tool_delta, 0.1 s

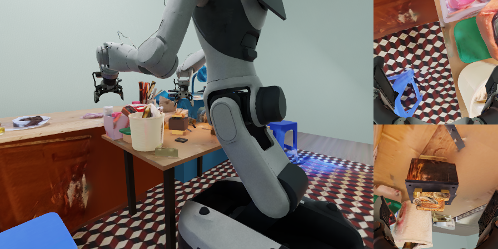R -23 193 1316, -4 99 -16, 98 0 -20, 121. L -397 111 999, -28 84 47, 86 0 52, 121. Camera 352, 0 23 97, 100 0 0

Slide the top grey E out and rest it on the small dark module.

R504495503501504505500
